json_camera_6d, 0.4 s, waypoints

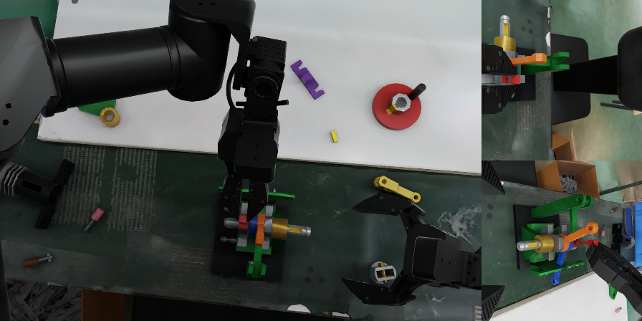R 166 134 768, -69 0 72, 19 -96 18, 108. L 5 76 748, -5 74 67, -99 -11 5, 11. Camera 893, 0 -19 -98
{"right": {"position": [0.166, 0.134, 0.768], "rotation": [-0.697, -0.267, -0.666, 0.192, -0.964, 0.185], "gripper": 0.108}, "left": {"position": [0.005, 0.076, 0.748], "rotation": [-0.112, 0.662, -0.741, -0.993, -0.111, 0.050], "gripper": 0.011}}

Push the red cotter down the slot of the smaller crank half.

{"right": {"position": [0.166, 0.134, 0.768], "rotation": [-0.697, -0.267, -0.666, 0.193, -0.964, 0.184], "gripper": 0.108}, "left": {"position": [0.005, 0.078, 0.758], "rotation": [-0.115, 0.661, -0.742, -0.992, -0.114, 0.053], "gripper": 0.000}}
